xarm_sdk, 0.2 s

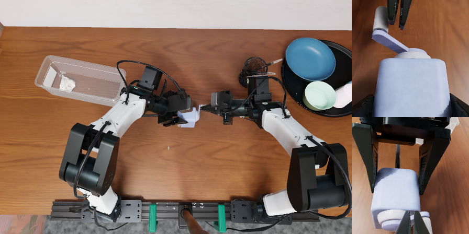R 325 -57 140, 13 91 -40, 98 -7 16, 2. L 318 9 106, -2 -76 -65, -100 2 1, 57. Camera 32 43 895, 33 0 -94, 1 -100 1
right.set_servo_cartesian([325.3, -57.1, 139.9, 158.1, -64.3, 105.9])
right.set_gripper_position(18)
left.set_servo_cartesian([317.8, 8.8, 105.6, 178.8, -49.3, -90.2])
left.set_gripper_position(514)

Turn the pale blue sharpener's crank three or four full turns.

right.set_servo_cartesian([344.3, -58.1, 139.7, 156.3, -64.5, 107.5])
right.set_gripper_position(13)
left.set_servo_cartesian([317.9, 8.9, 105.5, 178.9, -49.3, -90.3])
left.set_gripper_position(146)
